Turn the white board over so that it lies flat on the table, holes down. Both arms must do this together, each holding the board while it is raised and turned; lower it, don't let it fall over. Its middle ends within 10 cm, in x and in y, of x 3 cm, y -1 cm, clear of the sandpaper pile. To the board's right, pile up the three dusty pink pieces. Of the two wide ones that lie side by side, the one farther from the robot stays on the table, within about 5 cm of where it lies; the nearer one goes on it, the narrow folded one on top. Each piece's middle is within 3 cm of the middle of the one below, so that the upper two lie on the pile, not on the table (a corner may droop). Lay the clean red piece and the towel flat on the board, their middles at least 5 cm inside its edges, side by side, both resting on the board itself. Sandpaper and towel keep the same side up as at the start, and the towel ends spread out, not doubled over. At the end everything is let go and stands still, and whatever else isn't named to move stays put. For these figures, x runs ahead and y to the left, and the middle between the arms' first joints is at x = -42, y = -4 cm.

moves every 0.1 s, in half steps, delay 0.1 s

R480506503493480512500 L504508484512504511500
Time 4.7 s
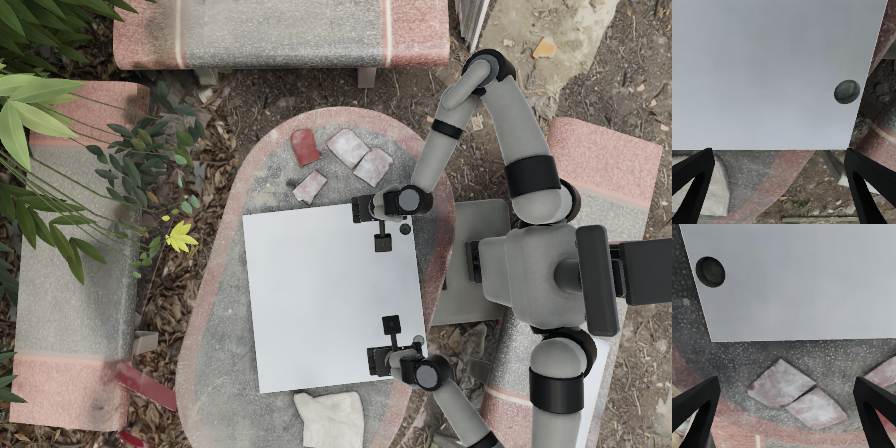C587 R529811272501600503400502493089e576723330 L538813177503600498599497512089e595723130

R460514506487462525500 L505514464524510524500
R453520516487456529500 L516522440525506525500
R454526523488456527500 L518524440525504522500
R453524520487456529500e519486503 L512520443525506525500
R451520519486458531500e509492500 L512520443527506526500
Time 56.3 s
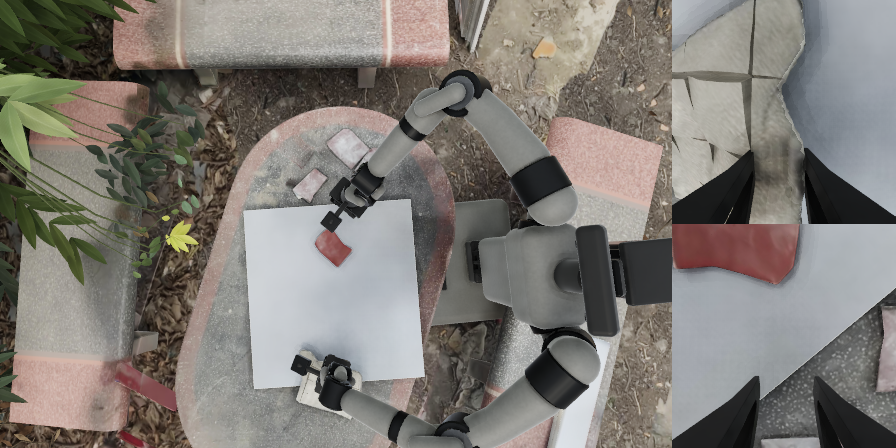C587 R509829278485597483422499562035e566723321 L498831166497600500538501592031e560732154

R593496590518498487500 L520504599
R595496589518498487500 L522506604
R594496588516498486500 L524508603
R566520567512498490500 L523508603e471466571
R545544544508500493500e510522512 L513502604
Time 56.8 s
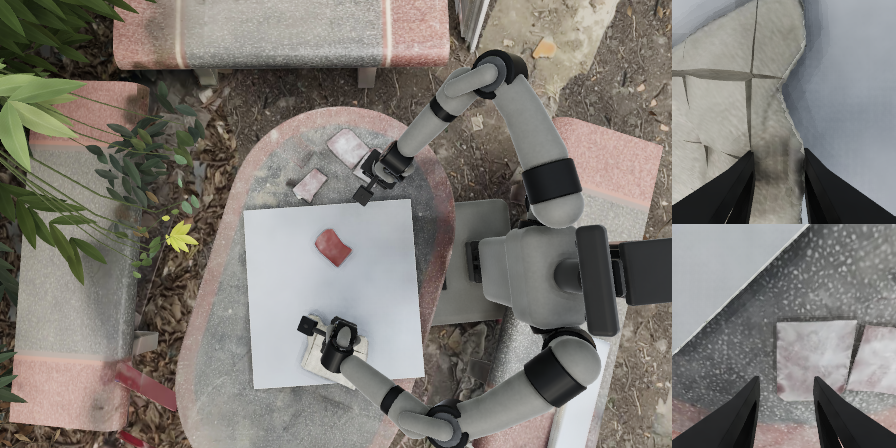C587 R532829299497600498420499560035e578715327 L504832191501600500539500592031e556734161

R521536516e498524508 L494500585
R507514504 L497516571
R486494501 L509540539
R484492501 L514548525
R484492501 L509530514
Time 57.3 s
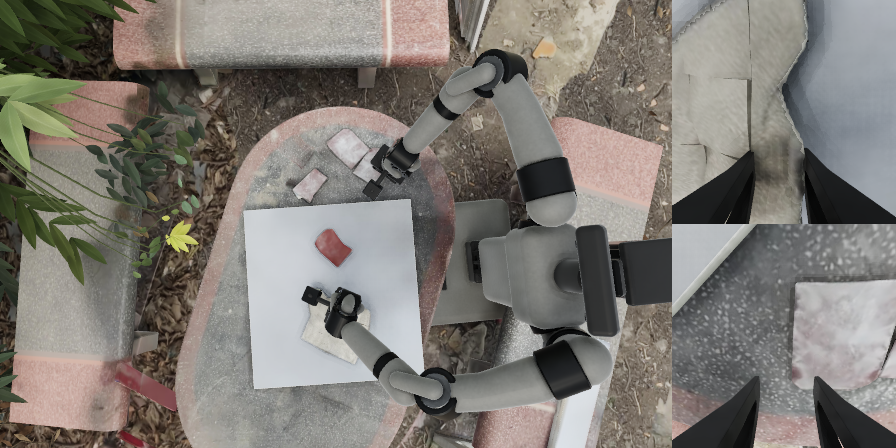C587 R539836303503600500420502560035e579718328 L504837207499600500540500592031e551730176

R484492501 L510514507e497500514
R484492501 L504504505e499494511
R482492500
R487494500 L499500506
R494496499 L500500504
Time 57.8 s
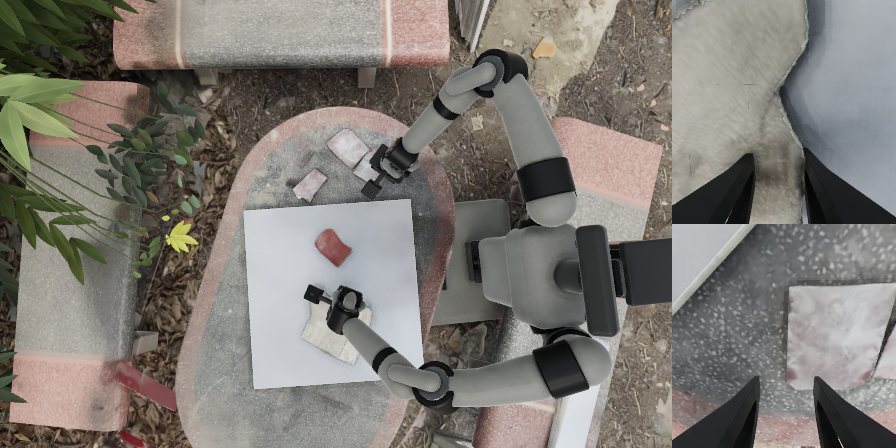C587 R538835303501600500420501560035e579718328 L505840207499600499540501592031e550731178

R496496500 L500500504
R496498500
R496498500
R496498500
R496498500
R496498500
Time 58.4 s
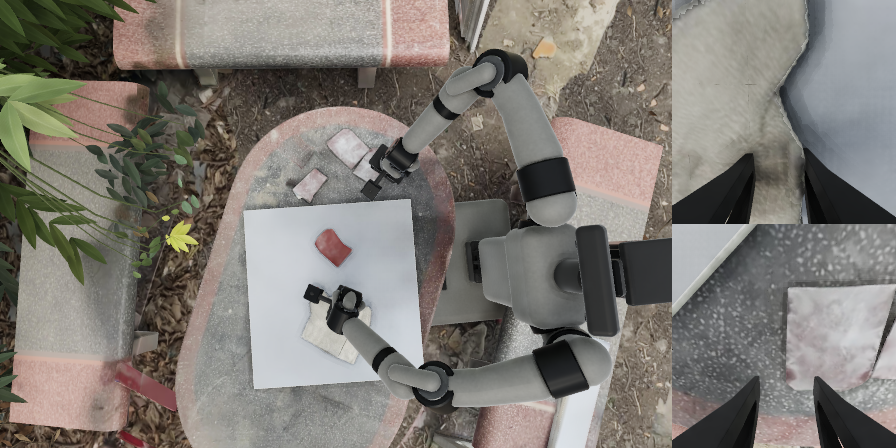C587 R538835303501600500420501560035e578718328 L505840208499600500540501592031e550731178

R496498500
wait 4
R495522504500496500500 L503488504500500500514
R490544506 L503478506500500500512
R496554503 L508444502500500500511
R508550493 L511420492e514424496
R507536495 L523416453e529406475
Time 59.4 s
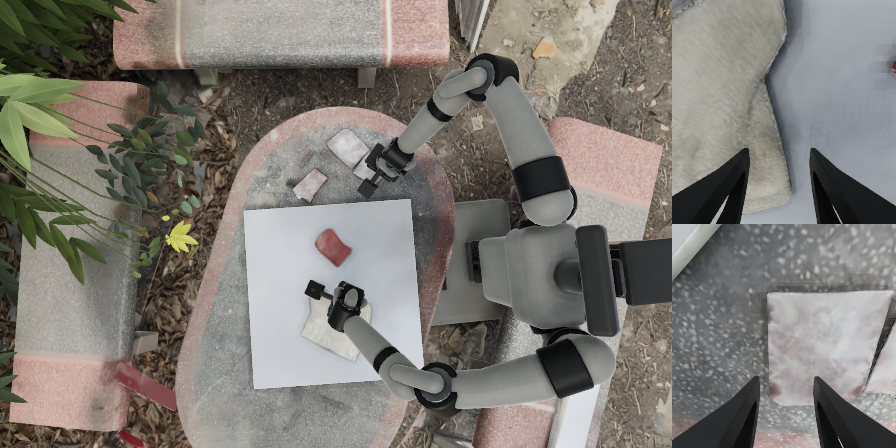C587 R536841305500600501419499559035e576721327 L507833211500600502541499591041e551726177

R504526497 L536428424
R502514496 L552442403
R502508496 L553446399
R502504496 L552446403
R502504496 L551444405e574434451
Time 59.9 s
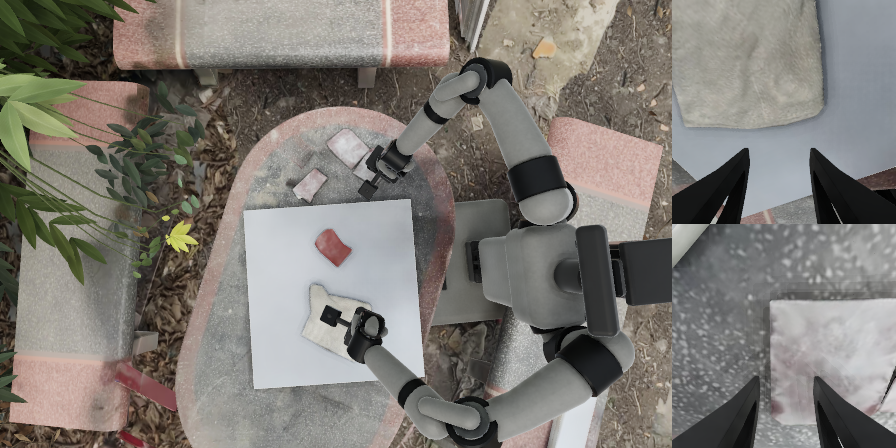C587 R536845305500600501419500559035e574724327 L519817194501600500541499591041e561707167

R502504496 L530466439e546458472
R502504496 L504486475
R502504496 L496500503
R501504498
hold
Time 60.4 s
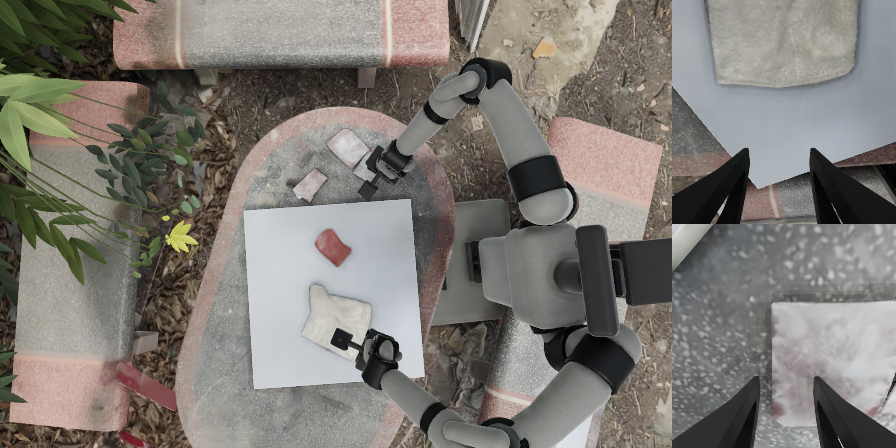C587 R536845304500600500419500559035e574725327 L524811183500600500540500592041e570699161

hold
hold
R501502498500498500465
R501502498500498500465
R502500501500500500479
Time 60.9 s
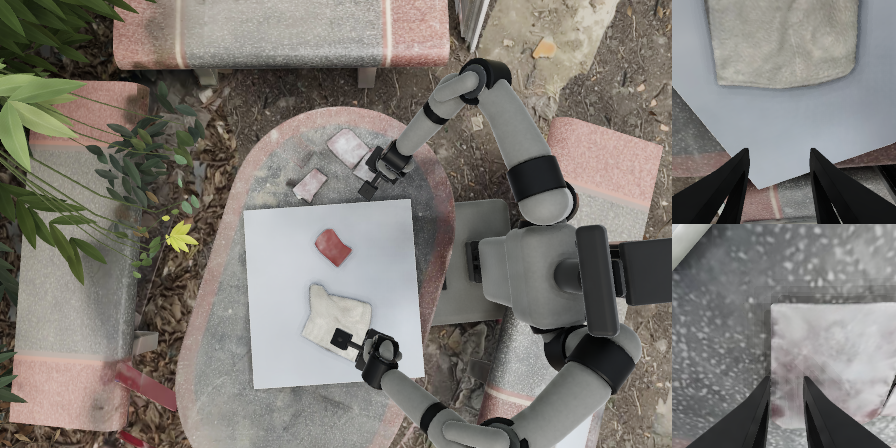C587 R536846304500600500419500558015e574725327 L524811183499600500540501592041e570699161

R504500502500500500493
R504500502500500500493
R503500499500500500493
R499480502
R496460507
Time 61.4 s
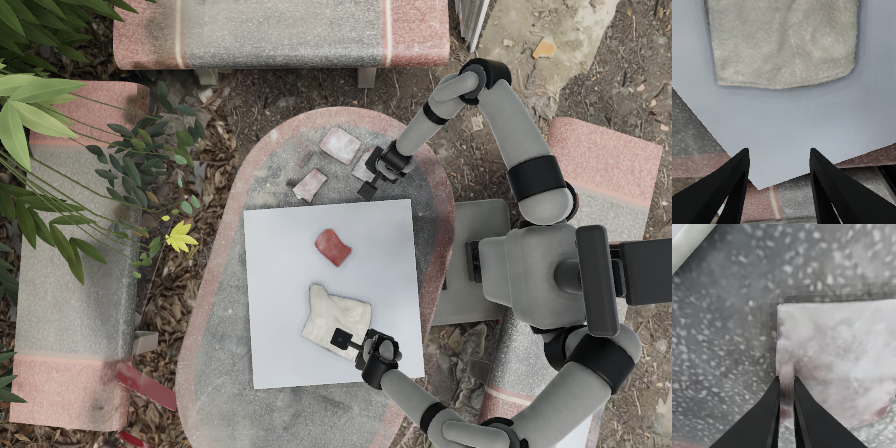C587 R535845304499600500419499558008e574724327 L524811183499600500540501592041e570699161

R485434515
R481420526
R473410529
R471408530
R487444520
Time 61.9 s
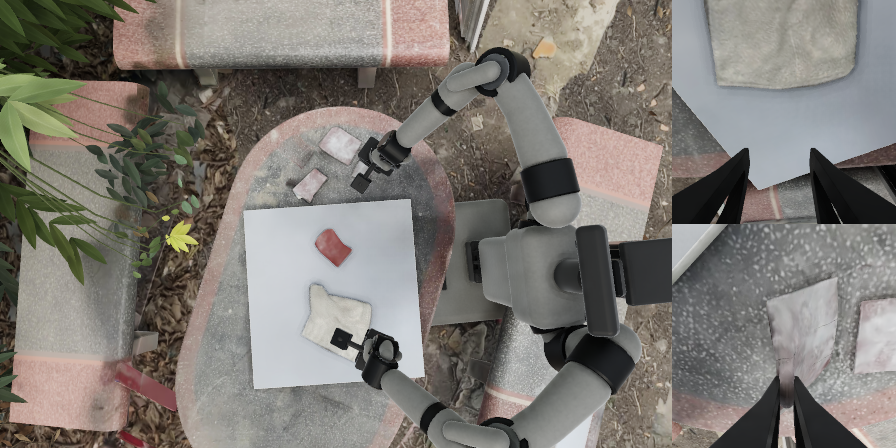C587 R529828308499600500418499558008e579715327 L524811183499600500540501592041e570699161

R498478508
R510500498
R511502497
R513502498
R513502498
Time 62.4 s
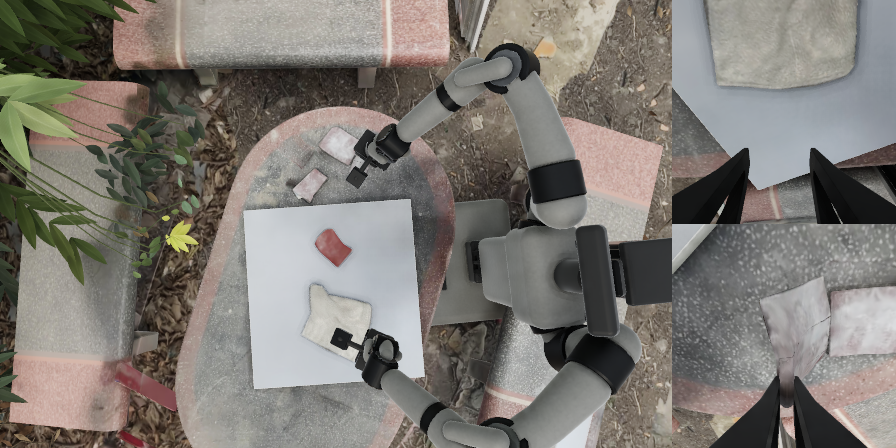C587 R526823310497600501419497558008e582711327 L524811183499600500540500592041e570699161

R513502498
R510502498
R511502497
R509502500
R509502500
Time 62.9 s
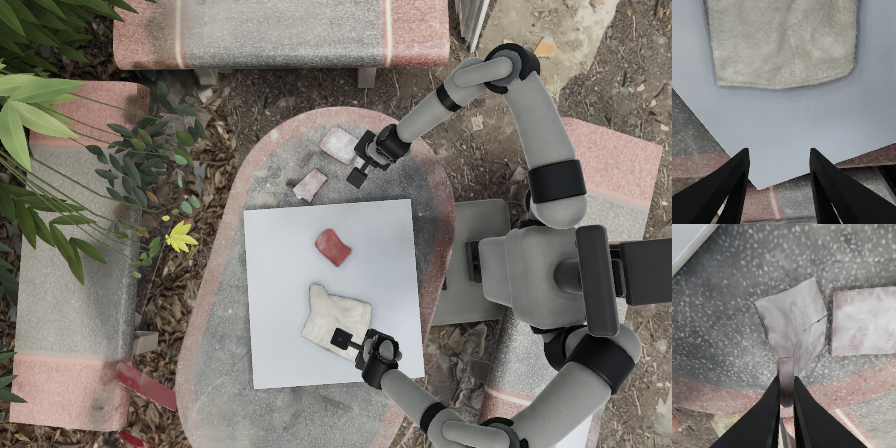C587 R527823310498600501419498558008e582711327 L524811183499600500540500592041e570699161

R507502499
R508502498
R509502500
R509502500
R507502499
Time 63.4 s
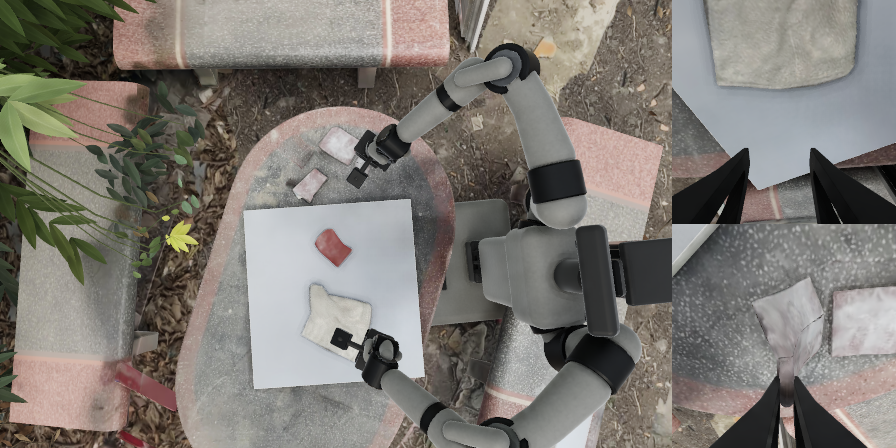C587 R527823310498600501419498558008e582711327 L524811183499600500540500592041e570699161

R507502499
R507502499
R509502500
R509502500
R469502524
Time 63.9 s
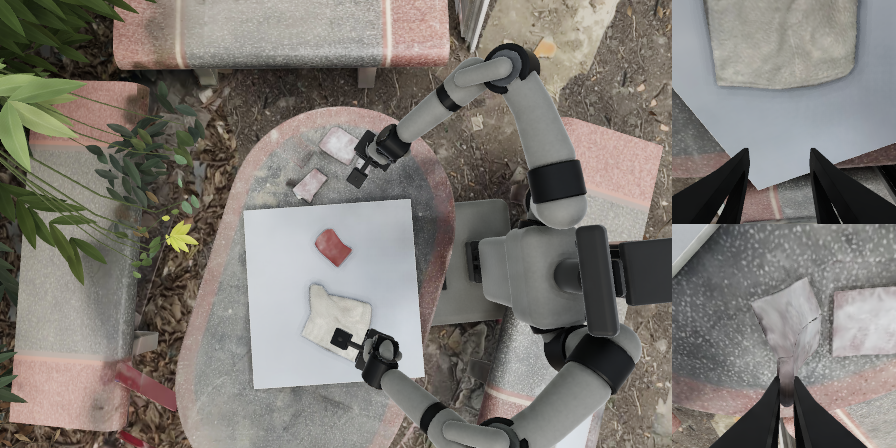C587 R527823310498600500419498558008e581711327 L524811183499600500540500592041e570699161

R432504548
R399502567
R404502553
R437526533
R462546516
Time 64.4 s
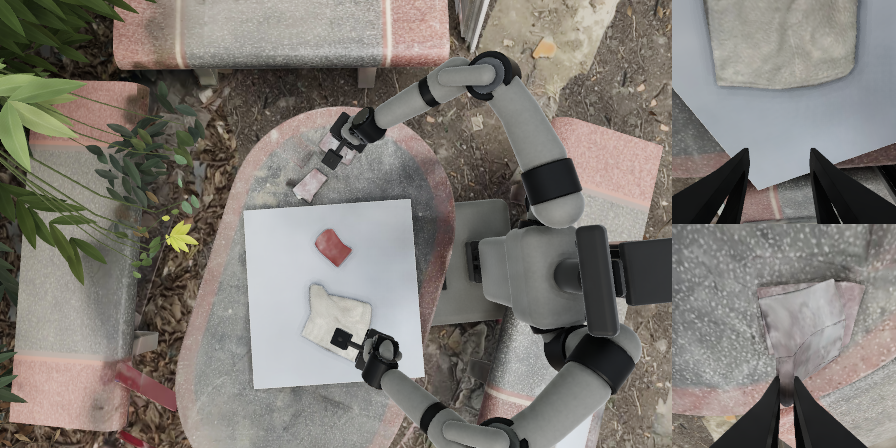C587 R510823323498600502419498559008e574715325 L524811183499600500540500592041e570699161

R507562488
R528566472
R533568477
R521566482
R512552490
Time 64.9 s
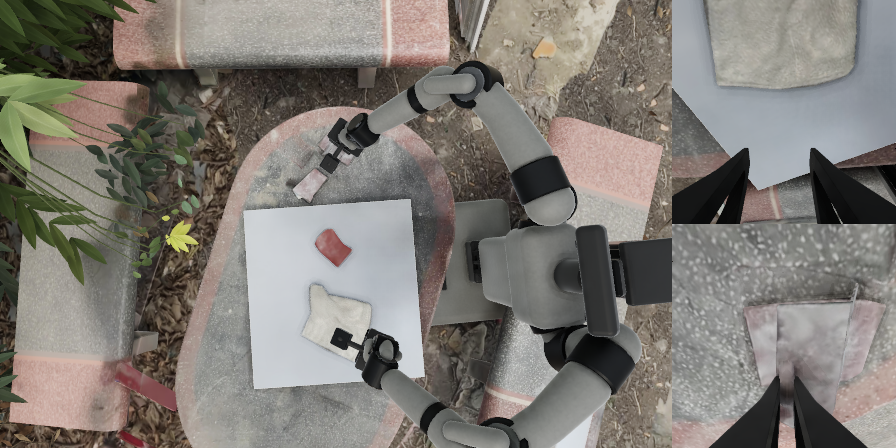C587 R510837321499600501419499558008e569723324 L524811183499600500540500592041e570699161

R507538499
R497516501
R494504499
R494500499
R494500499
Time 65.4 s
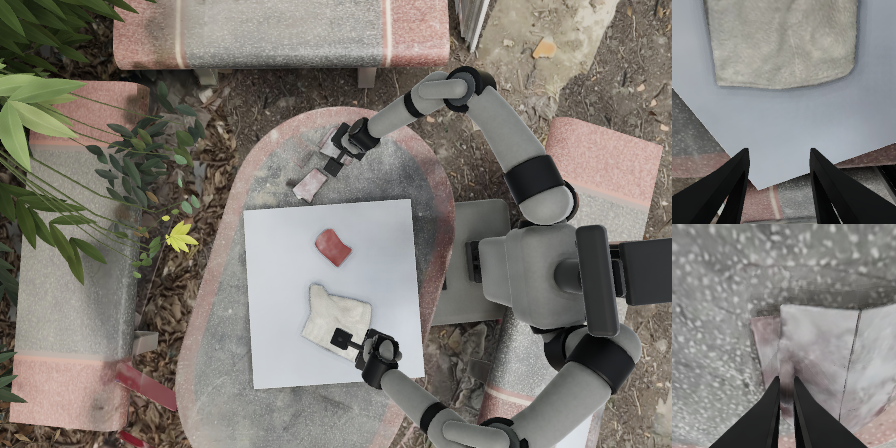C587 R512843321501600501419500558008e567727324 L524811183499600500540500592041e570699161

R494500499
R494500499
R496500500
hold
hold
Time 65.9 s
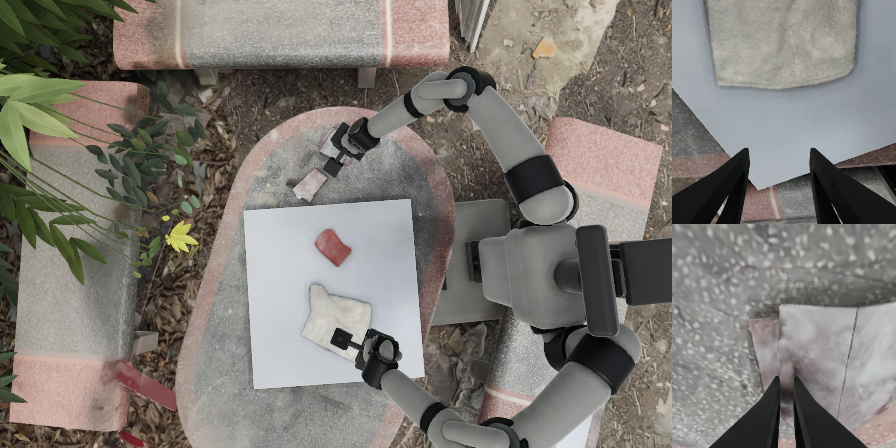C587 R512844321500600501419500558008e567727324 L524811183499600500540500592041e570699161

hold
hold
hold
hold
hold
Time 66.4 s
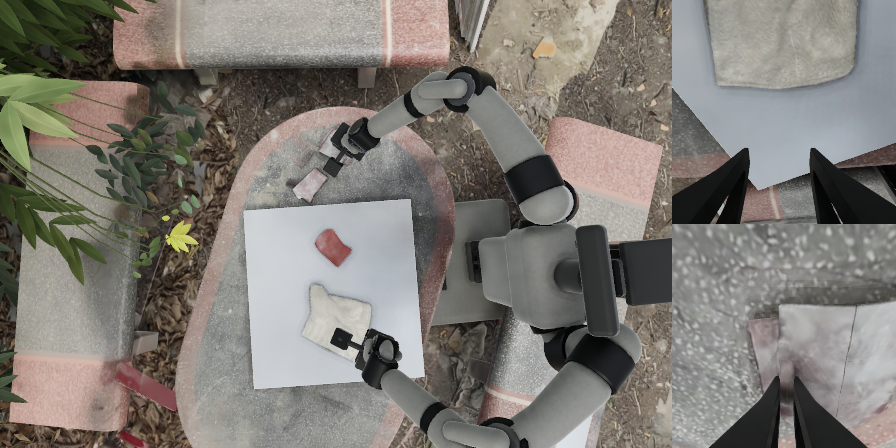C587 R512844320500600501419499558008e567727324 L524811183499600500540500592041e570699161

hold
hold
hold
hold
hold
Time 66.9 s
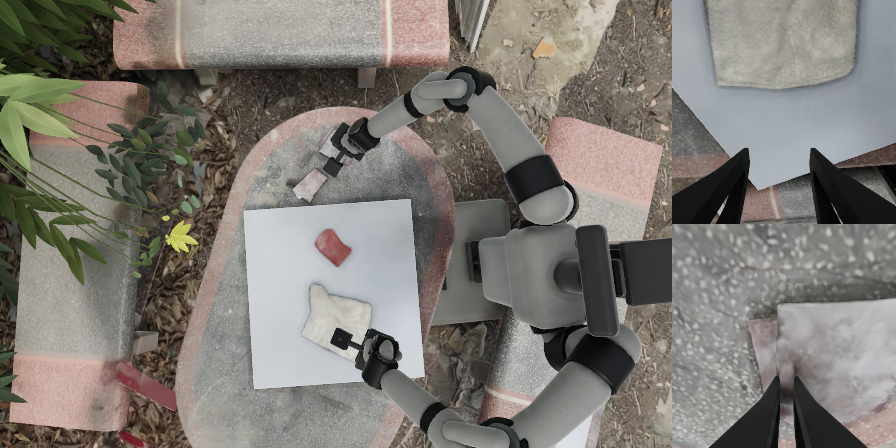C587 R512844320500600501419499558008e568727324 L524811183499600500540500592041e570699161

hold
R505496496501500498539
R508492493501500498539
R513458489500500500531
R515428488500500500511
R478432477
R447458458
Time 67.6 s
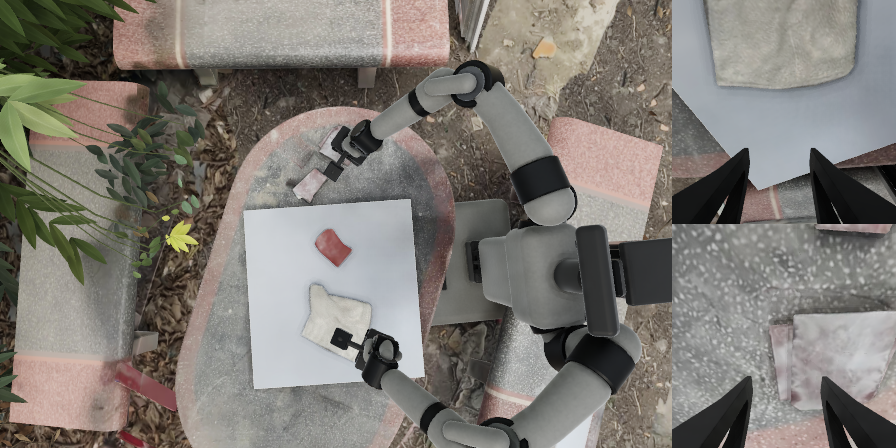C587 R511834316498600500419498558045e569723323 L524811183499600500540500592041e570699161

R421486427500502496500
R401494409
R399500413
R410508418
R438534438500500496500
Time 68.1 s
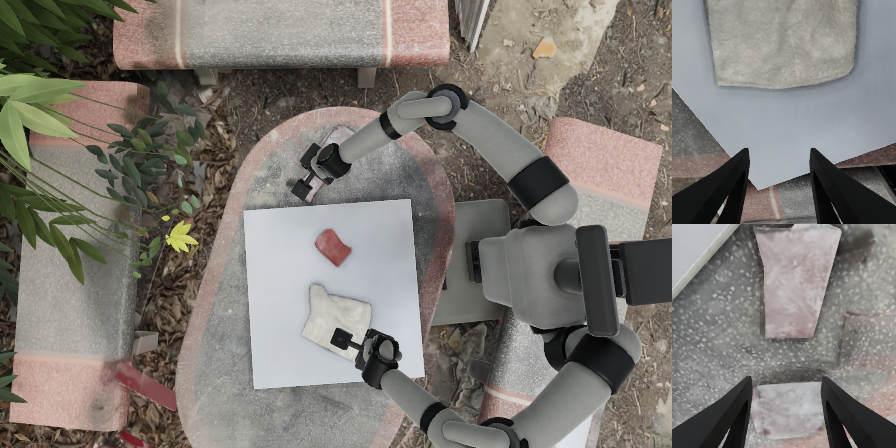C587 R489830301498600501420498560045e556727313 L524811183499600500540500592041e570699161

R459554453
R494548477
R506524492
hold
hold
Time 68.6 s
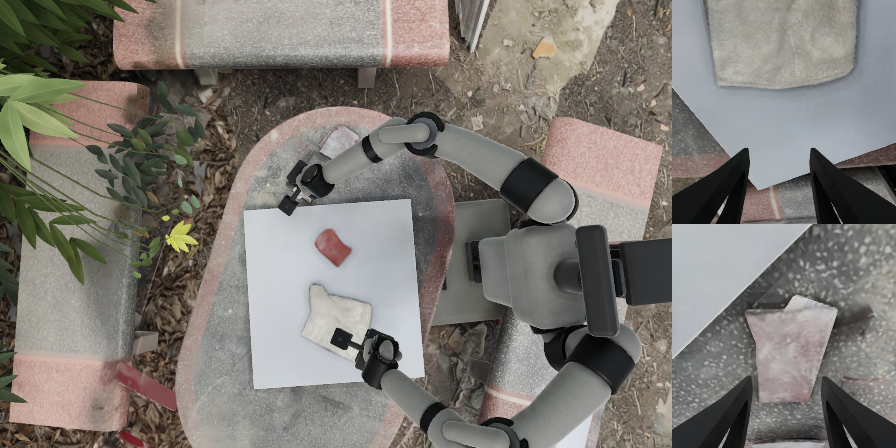C587 R482838293500600501420499561045e548736303 L524811183499600500540500592041e570699161

R499496502
R499496502
R499496502
hold
hold
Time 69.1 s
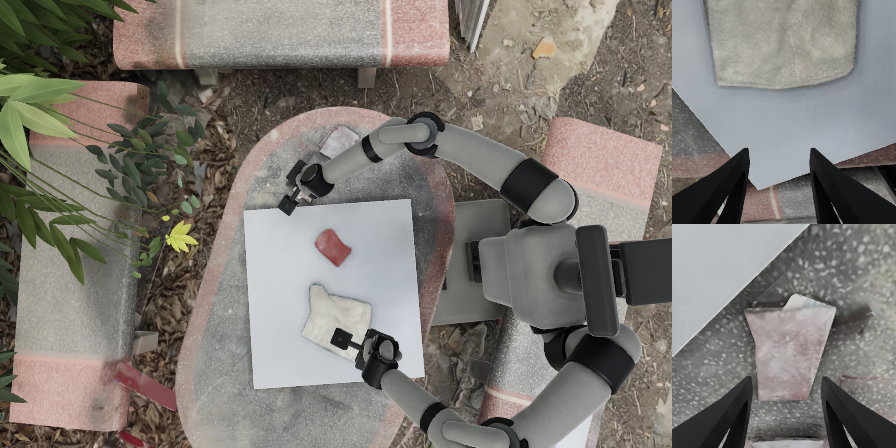C587 R482838294500600501420499560045e548736303 L524811183499600500540500592041e570699161

hold
R499518502500498500540
R496532503500498500540
R499538502498498499529
R508532493497496496510
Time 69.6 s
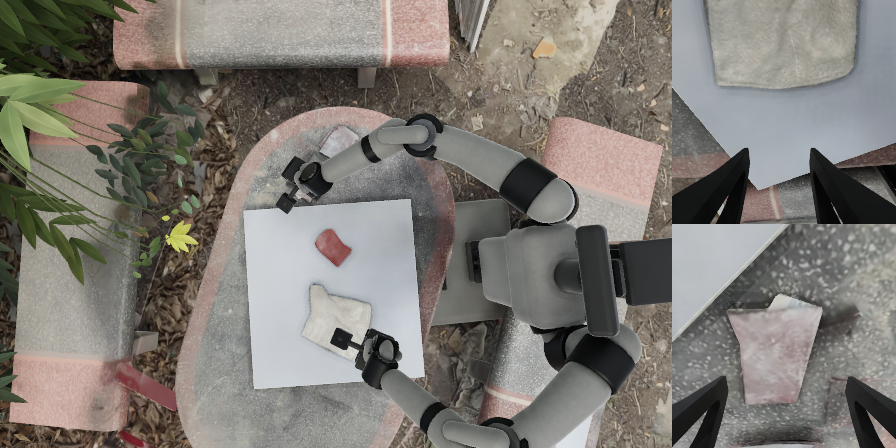C587 R480840295499600502420498560082e548737303 L524811183499600500540500592041e570699161

R506524494
R502520496
R502522496
R504522497
R505518496
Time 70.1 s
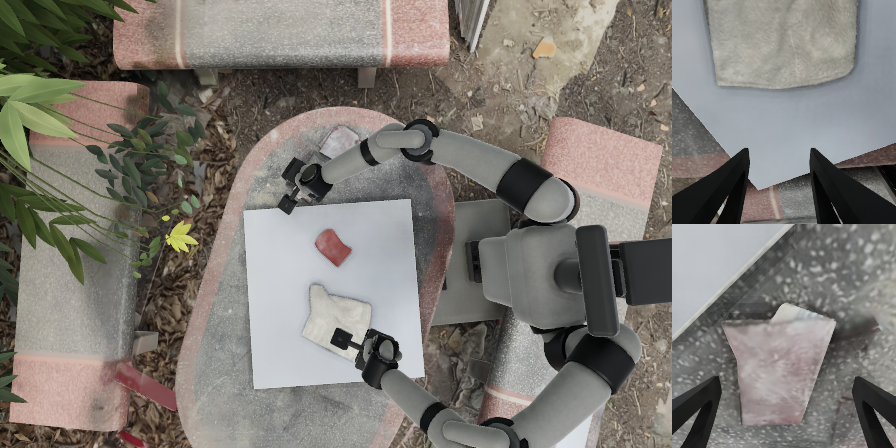C587 R481845295500600501419499559087e547740301 L524811183499600500540500592041e570699161

R505516496
R502516496
R501516498
R504514497
R505510496
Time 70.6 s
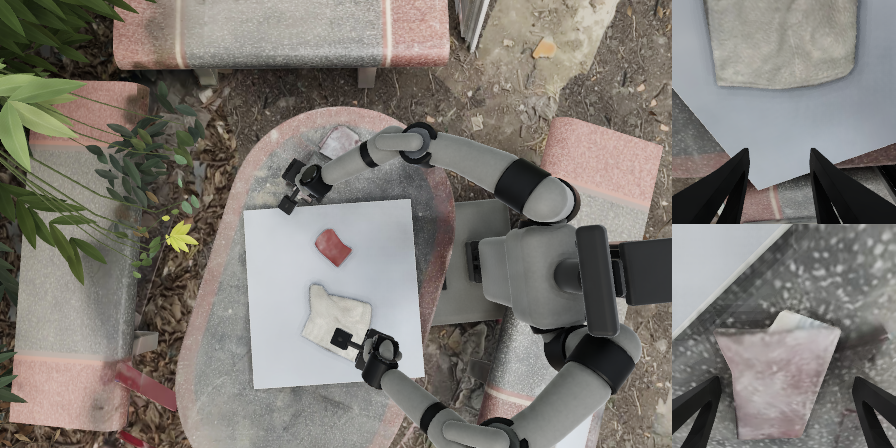C587 R480847295500600501419499559087e547742300 L524811183499600500540500592041e570699161

R504506497
R505508496
R505508496
R504506497
R504506497
R505508496
R505506496
R505506496
R504508497
R504506497
R505506496
R505508496
R504506497500500500495
R505506496500500500495
R504506497500500500492
R503506499500500500492
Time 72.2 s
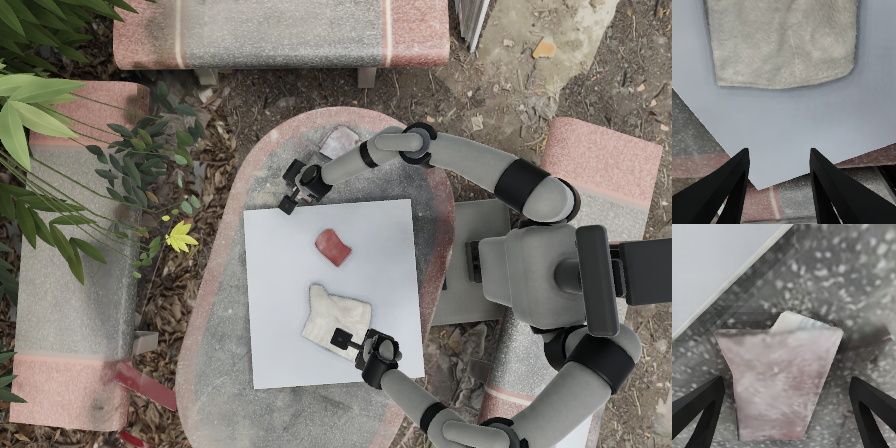C587 R481847295500600501419499559082e547742300 L524811183499600500540500592041e570699161

R503506499500500500492
R503506499500500500492
R503506499500500500492
R503506499500500500492
R501506498500500500492
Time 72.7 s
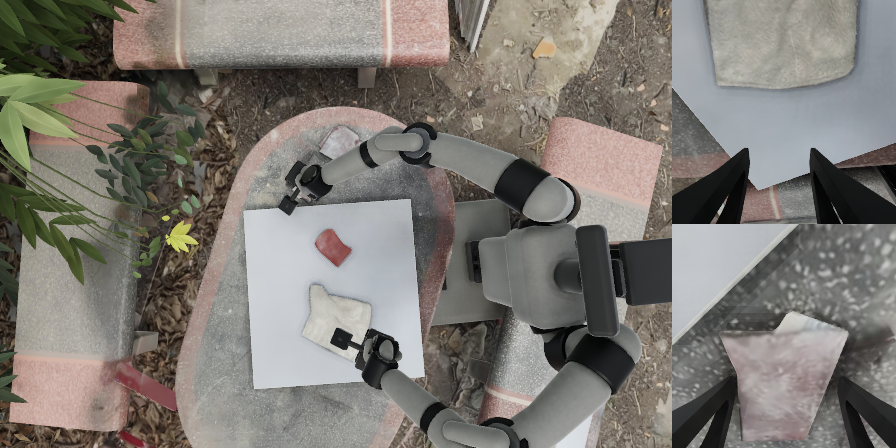C587 R481848294500600500419500559067e547742300 L524811183499600500540500592041e570699161

R501506498500500500492
R503506499500500500492
R503506499500500500492
R503506499500500500495
R503506499500500500495
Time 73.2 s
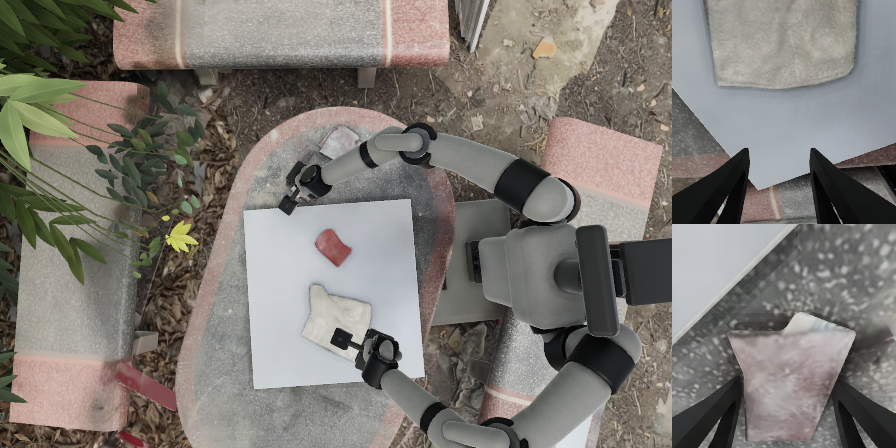C587 R481848294500600500419500559059e547742300 L524811183499600500540500592041e570699161

R503486499500500500506
R503466499
R512448511
R518438534
R533444558
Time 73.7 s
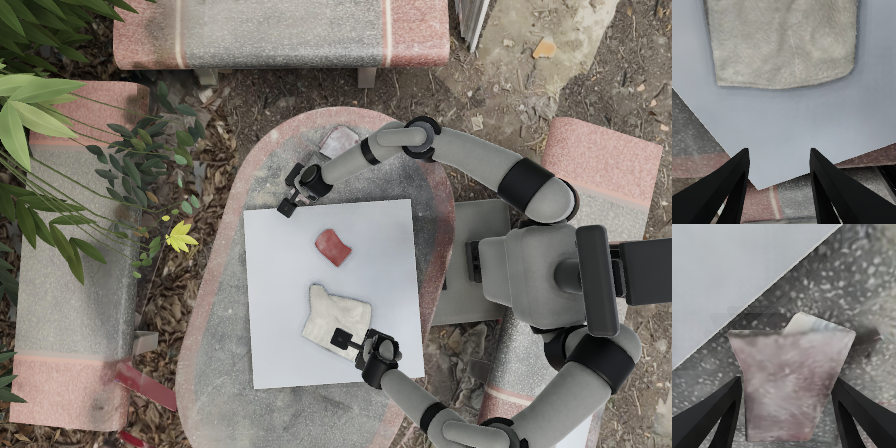C587 R481840292500600497419501558059e548738303 L524811183499600500540500592041e570699161

R538446565
R526468545
R512490524
R510506507
R510508503
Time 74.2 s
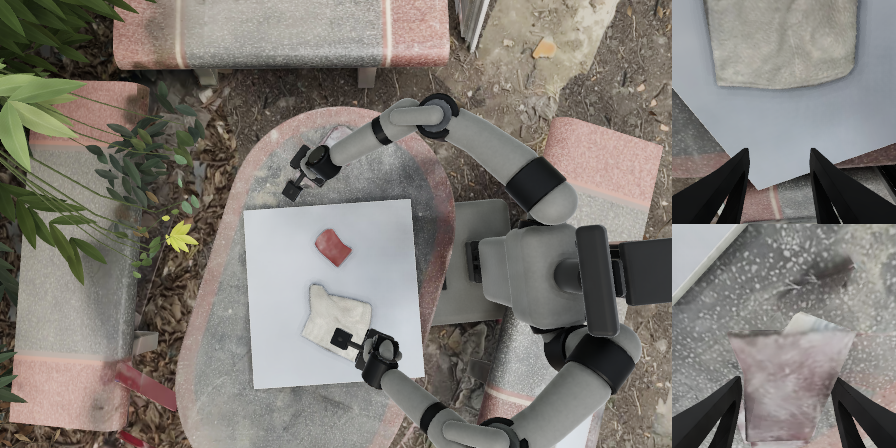C587 R485831302499600499420500559059e554729311 L524811183499600500540500592041e570699161

R510508503
R510508503
R510508503
R510508503
R506504501
R504502500
R504502500
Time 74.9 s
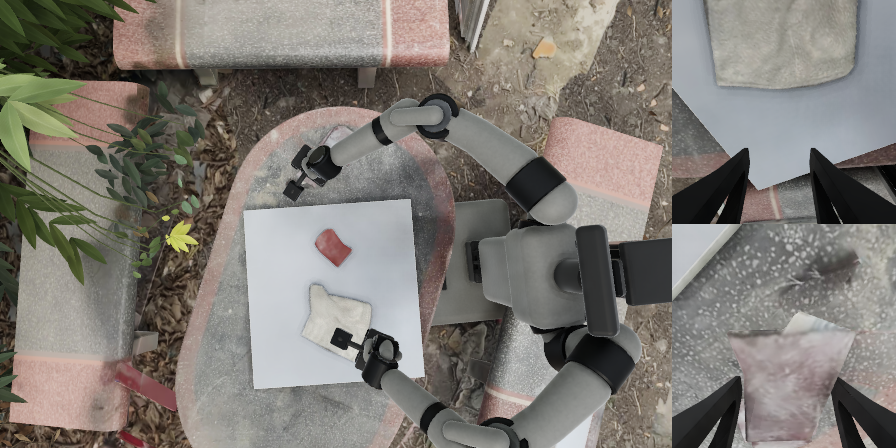C587 R486831302500600500419500559059e554729311 L524811183499600500540500592041e570699161

R504502500
R504502502
R503502504
R503502504
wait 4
R527500535
R550498567
R564496593
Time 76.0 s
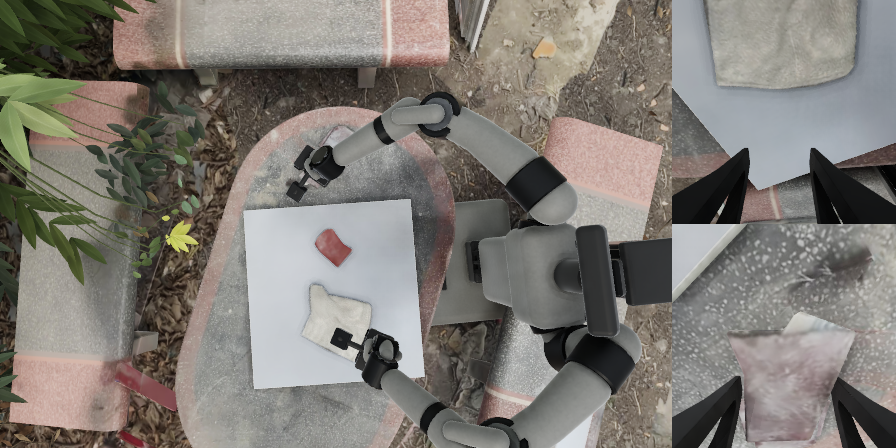C587 R490832303501600499418501558059e555728312 L524811183499600500540500592041e570699161

R558490601
R550504576
R545520565
R529540540
R519558519
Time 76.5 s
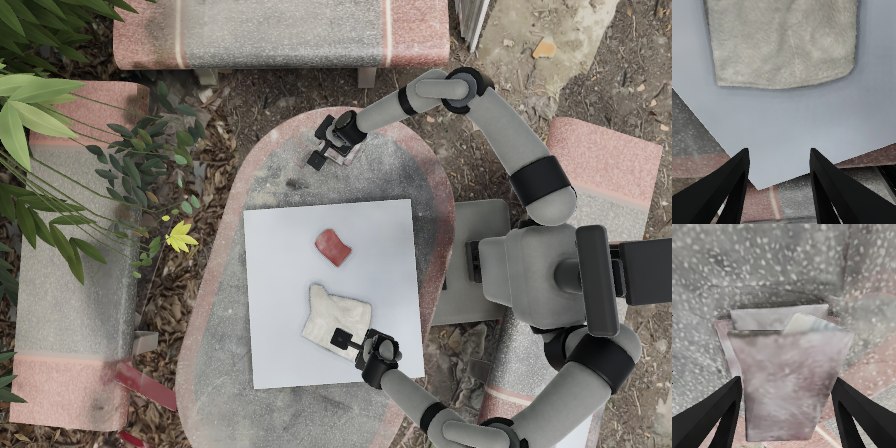C587 R503834323500600500420500560059e565724322 L524811183499600500540500592041e570699161

R506550506
R497534496
R489514494
R486500497
R486496497
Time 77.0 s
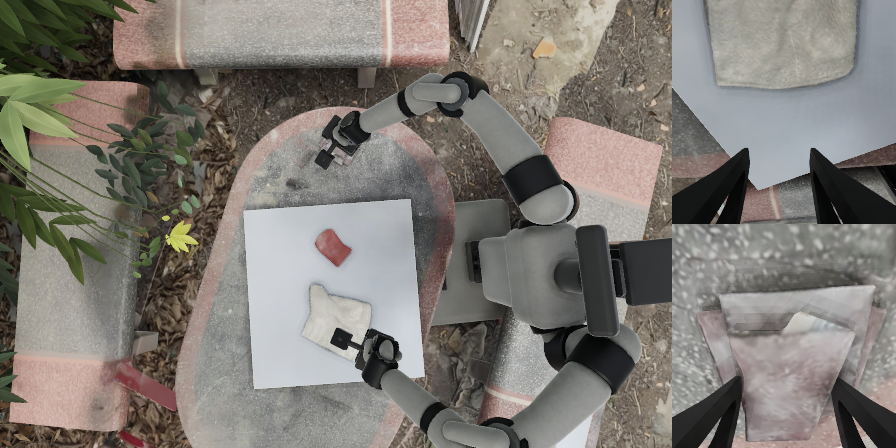C587 R507844326502600501420501559059e564729322 L524811183499600500540500592041e570699161

R486496497
R486496497
R486496497
R488496496
R492498498
R496498500
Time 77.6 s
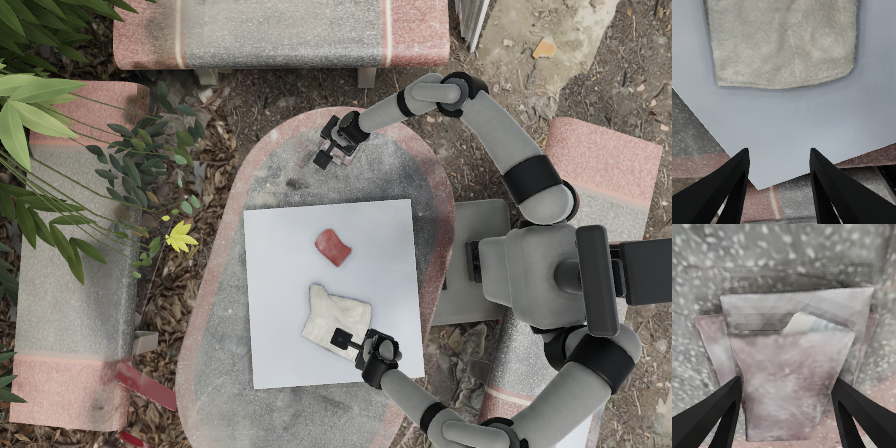C587 R506843325501600500419501559059e564729322 L524811183499600500540500592041e570699161

hold
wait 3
R498484499502500501521
R498468499500500500521
R502440492500500500514
R506418497
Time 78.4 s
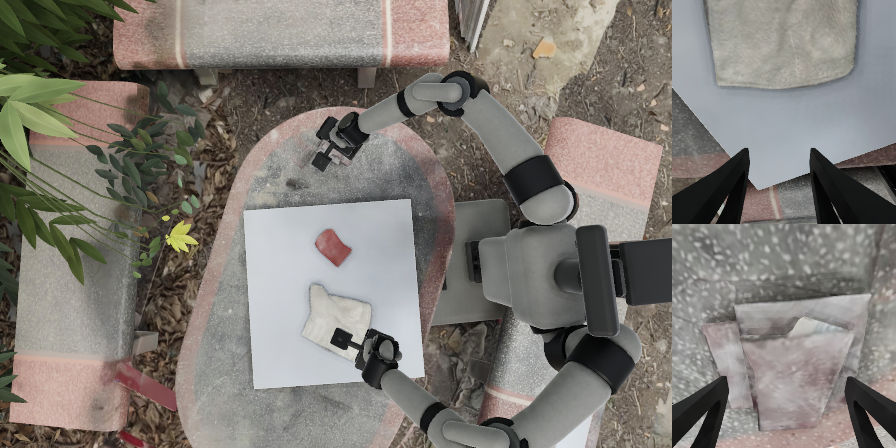C587 R503839324499600500419499558078e565727322 L524811183499600500540500592041e570699161

R526422468
R538432441
R544440421
R539440421
R539440421
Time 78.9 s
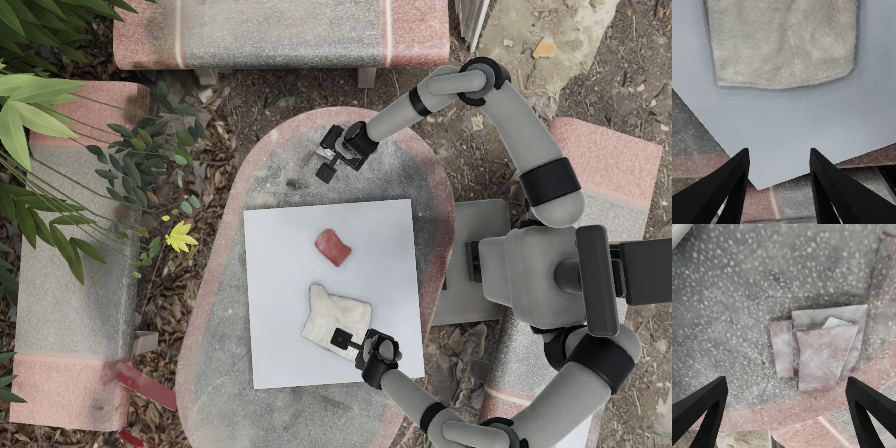C587 R508821310499600500419499559079e571715323 L524811183499600500540500592041e570699161

R543444428
R530468460
R518492491
R511504513
R513506509
